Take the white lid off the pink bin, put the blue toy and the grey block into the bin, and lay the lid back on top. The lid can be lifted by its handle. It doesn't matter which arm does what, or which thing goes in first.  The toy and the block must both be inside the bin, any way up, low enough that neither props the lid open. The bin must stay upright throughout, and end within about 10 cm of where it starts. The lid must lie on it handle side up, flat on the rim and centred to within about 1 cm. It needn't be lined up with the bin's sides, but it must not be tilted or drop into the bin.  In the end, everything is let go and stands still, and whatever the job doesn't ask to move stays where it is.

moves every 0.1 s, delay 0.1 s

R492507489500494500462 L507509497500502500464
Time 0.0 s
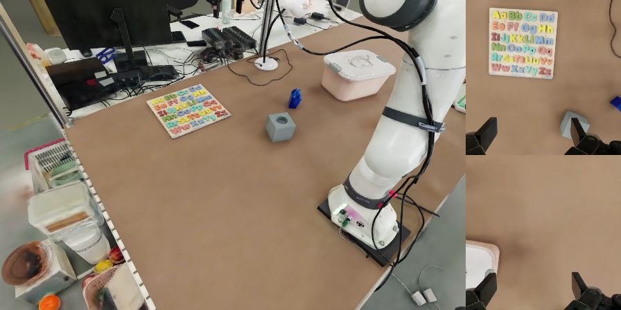C549 R722568618503600501583497556088e798522532 L501580469497600500579502561088e583528382

R485514477500488500462 L515517493500504500464
R472526458500477500464 L528534487500507500466
R463534443500470501474 L541545481500511500475
R460539433500465501484 L552553474500513500484
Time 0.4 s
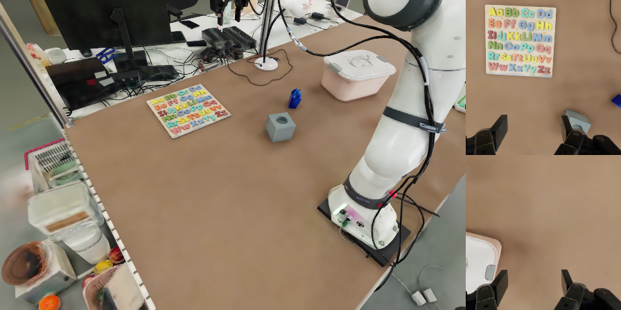C549 R716572612503600500575497566061e797521530 L503586468498600499581502559063e585527381

R461540429500463501494 L558556469501514500493
R462541429500462502500 L561557466501514500500
R463541430500462502500 L562557465502515501500
R463541431500462502500 L561558466502515501500
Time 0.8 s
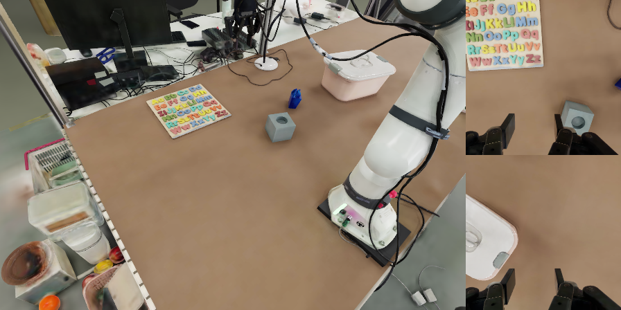C549 R701585591503600501545498589050e797521525 L516603462500600498587501549051e594522372

R463540432499462502500 L561558467502515501500
R462540433499462502500 L559558468502514500500
R460541434499462502500 L557558469502514500500
R458544436499462502500 L552558472503514500500
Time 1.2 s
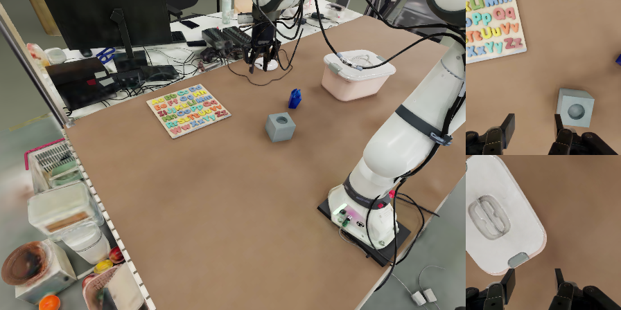C549 R688597569502600501508499600050e796521522 L532622454500600497593501537051e602519365

R457547438499462502500 L549557474503514500500
R460548447499466501500 L542551479503510500500
R464547455500471501500 L536544483503507501500
R470546467501481501500 L529540487503504501500
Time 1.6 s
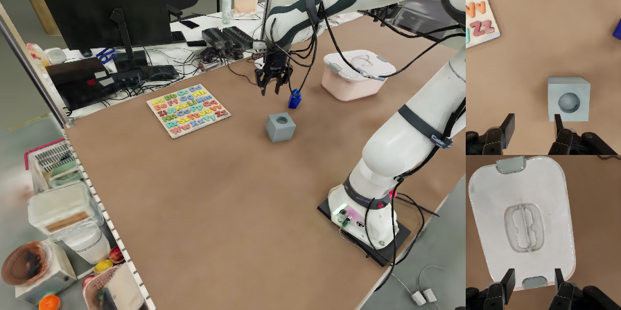C549 R675611549501600499472501596050e790522523 L545640447501600497597500526051e605519361

R474545474501489501500 L525539490503503501500
R481542483501494501500 L519536493503502501500
R486540490501497501500 L514534496
R492526496 L509523500
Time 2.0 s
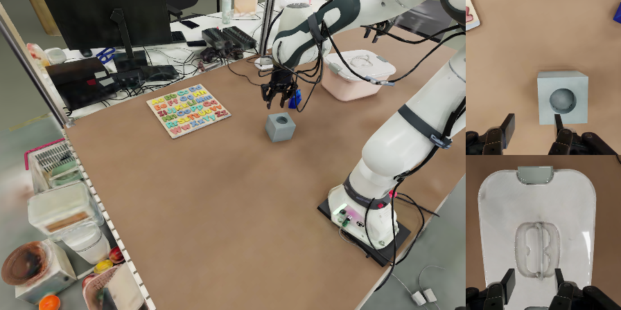C549 R668625539501600498460502592050e782525525 L551652443500600498597501523051e605519362

R495514500 L506514502
R497503501 L505505504
R498498502503501501500 L504501505
R498497502503501501500 L504500504
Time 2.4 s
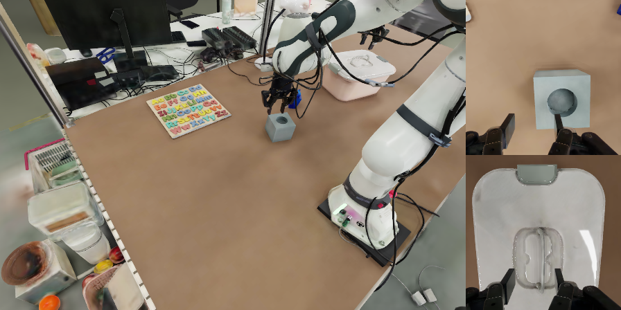C549 R667631538501600498459502591050e780527526 L552656442500600498597500523051e604519364

R498497501 L504500504
R499497501 L504500503
R500497501 L504500502
R501498501 L503500500
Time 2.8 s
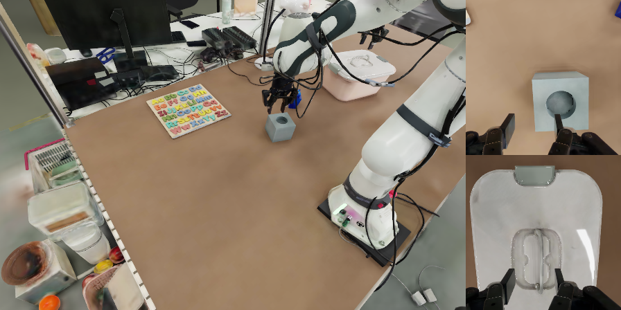C549 R667631539500600500460500591050e780527526 L552656443499600499597501522051e604519364

R501498501
hold
hold
hold
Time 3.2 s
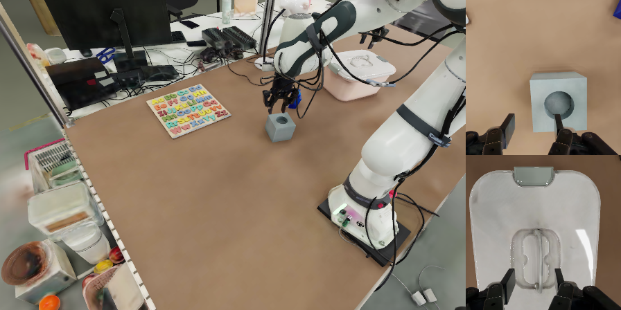C549 R666630539500600500460500592050e780527526 L553657443500600500597500523051e604519364

hold
hold
hold
hold
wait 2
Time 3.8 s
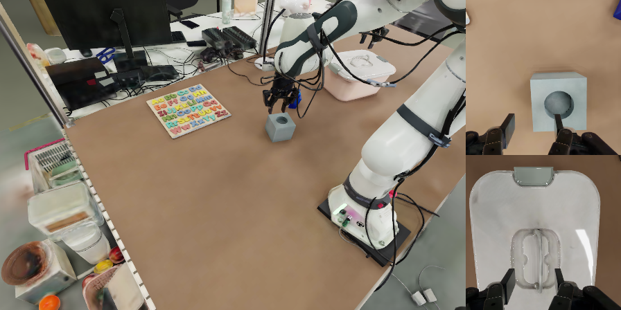C549 R667630539500600500460500592050e780527526 L553656443499600500597501523051e604519364

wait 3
R503511500 L500509501500498500500
R506523501 L501519502500496499500
R506534501 L501529502500496500500
R505542501 L501537503499496499500
R501541501 L500536504
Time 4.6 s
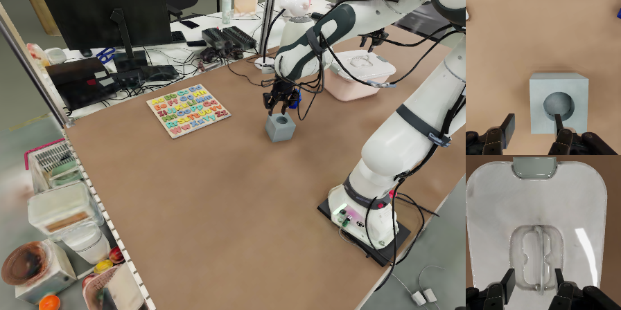C549 R669636539500600501460500592050e780527526 L553660443499600500596501526051e603519365

R498538500 L499532504
R495531501 L497526505
R494526501 L497522505
R494519502 L496517505
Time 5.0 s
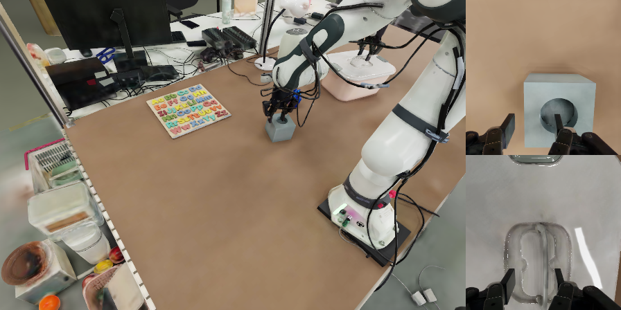C549 R670646539501600501459500591050e778528527 L554668443501600500596499529051e599521371

R494515502 L496514504
R494510502 L496510504
R494507502 L496508504
R494506502 L496506504
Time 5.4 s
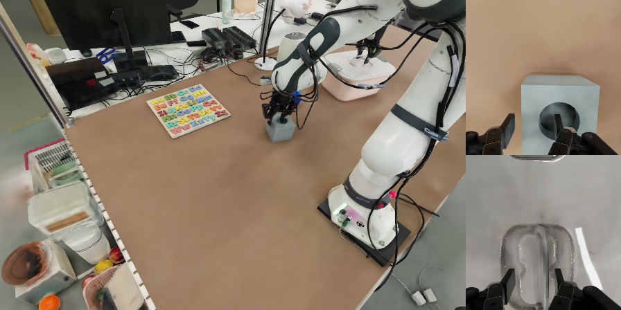C549 R670649538501600500459500591050e776529528 L554671443501600500596499529051e597522373

R494505502 L495505504
R495505502500501500460 L495505504500501501460
R496504501500501500460 L495505504500501501460
R496502500500500500460 L496505503500501501460
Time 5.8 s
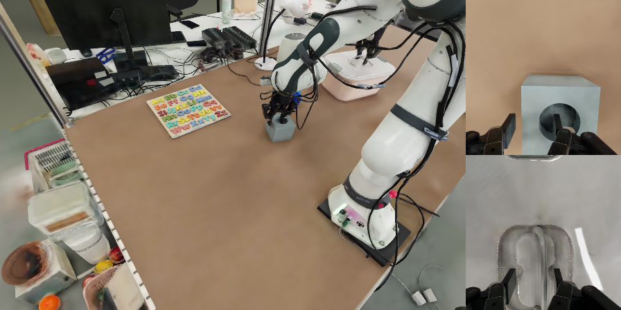C549 R670650539500600500460500592043e776529528 L554671443501600500596499529045e597522373

R496500499500500500462 L497504503499501501460
R497498499500500500472 L497502502499501500469
R498498499500500500482 L498501501500500500475
R500499500500500500491 L499501499500500500475
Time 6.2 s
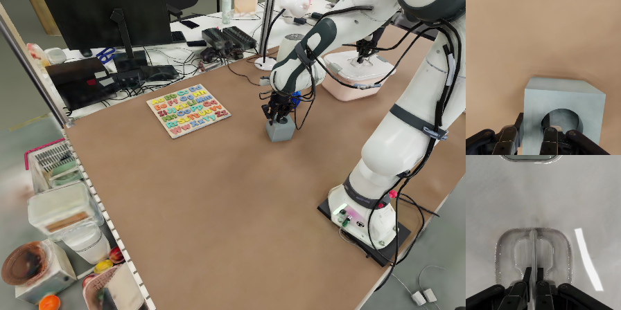C549 R669651539500600500460500592007e775530529 L553672444499600500596501528025e596522374

L500501498499500500475
L500501498
L500501498
L500501498
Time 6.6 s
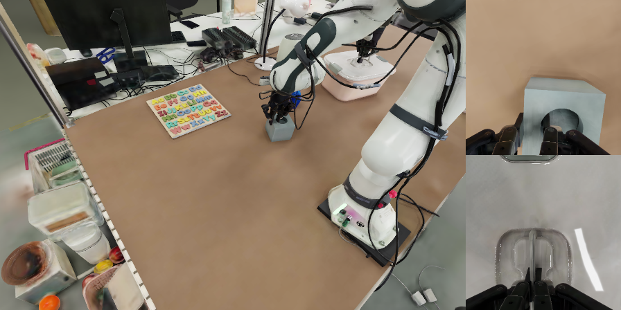C549 R669651539500600500460499592005e775530529 L553672444499600500596501527025e596522374

L500501498
L500501498
L500501498
R501496500 L500498498
R501493500 L500495498
R501490500 L501480498
R501487500 L501465498
R502476500 L505438503500499499490
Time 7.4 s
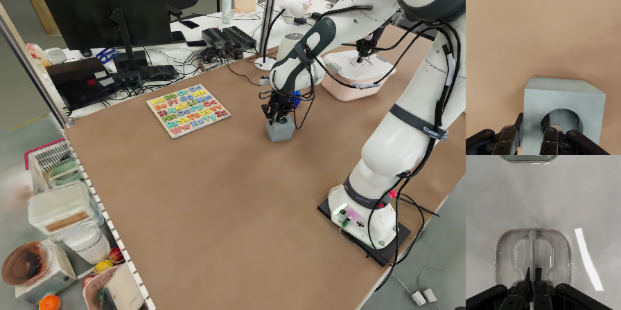C549 R668650539499600501460499592005e775530529 L553671444500600499596501528025e597522373

R504466499 L509414507
R508454502 L523402517502498500490
R513446504 L537399524503498500490
R532455520 L554412534503498500490
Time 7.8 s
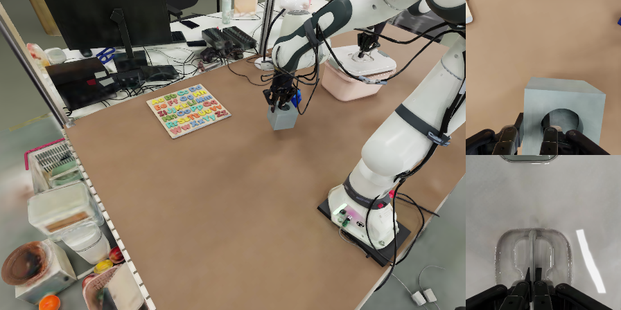C549 R668643541500600502461498592005e777528527 L553652447499600497596502529025e604519365

R549467535 L565425542503499499490
R565482550497499500496 L573444549502499498490
R576493556 L577457553502499497490
R580497557 L578470556501498497490
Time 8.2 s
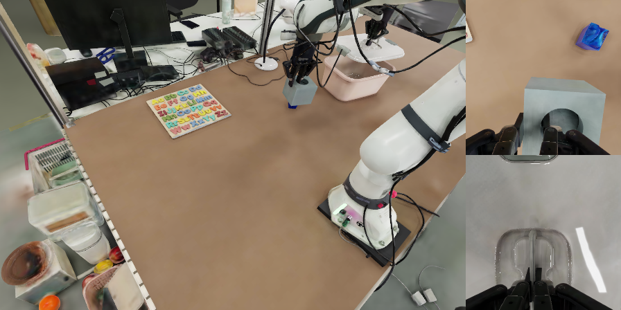C549 R678633552500600502462499592005e787524525 L570632459497600499595503531025e613518358

R579497554 L579479558501498497490
R576497552499498502496 L579487561501498496490
R574496551499498503496 L579492562500498496490
R572496551499498504496 L577494563499499496490
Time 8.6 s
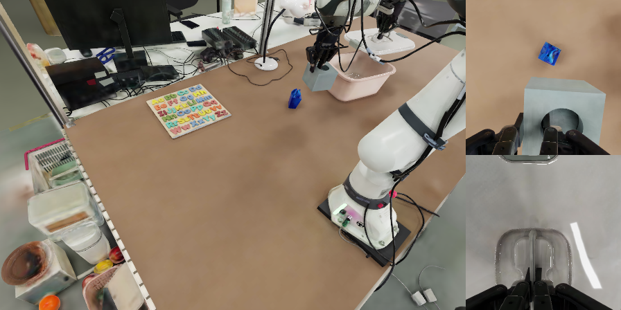C549 R701633573503600501462501593005e797520522 L592626475497600500594503533025e613519364

R571497552499498504496 L576494563499499497490
R569497552499498504496 L575494564
R566497551499498504496 L575494565499499498490
R554497541500498504496 L576494565
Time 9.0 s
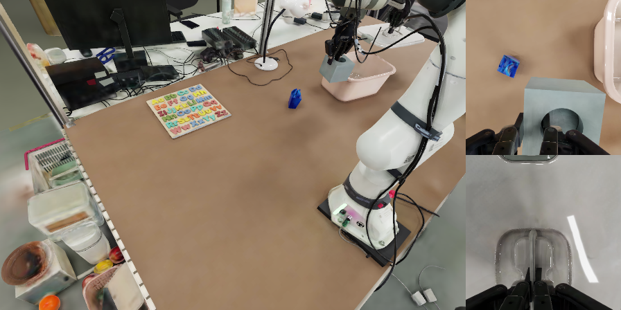C549 R723633591504600500462501593005e805519520 L615627492498600501594502535025e610522378

R542497532500498504496 L577494566499498498490
R524498516500497504496 L577494566
R510498505501497503496 L578494566
R502498498501497503496 L578493567499499498490
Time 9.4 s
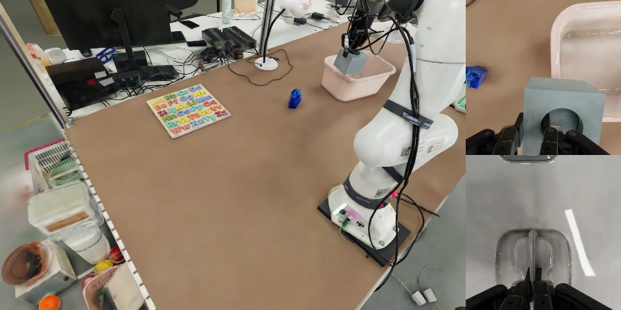C549 R736633602503600499462502593005e808519521 L636627510498600501593502537025e609531396

R500498496501497503496 L579493567499498498490
R500497495501497503496 L576493566
R500497495501498503496 L557494550
R500497495500498503496 L549491547
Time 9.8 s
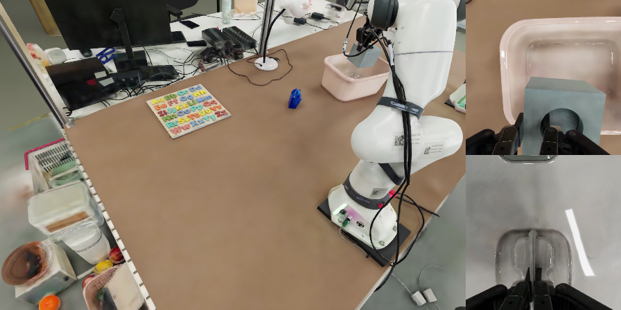C549 R736633602502600500461501592005e808519520 L657628526498600499592502539025e615546414

R500498496 L539488539
R500499498 L534485534
L531487525
L535488525506501496490
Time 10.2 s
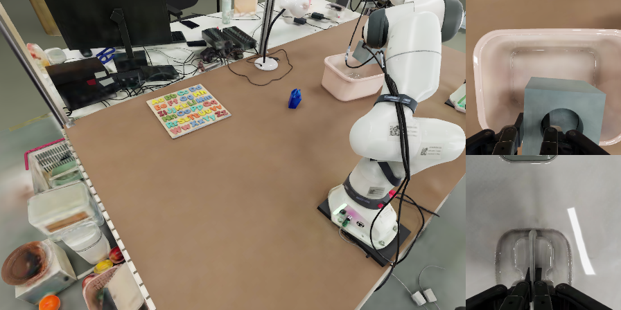C549 R736632601500600500460500591005e810518518 L666630535497600497591504540025e625564425

L529481524508501495490
L519476516507502496490
L512478506504503498490
L510481502503503499490
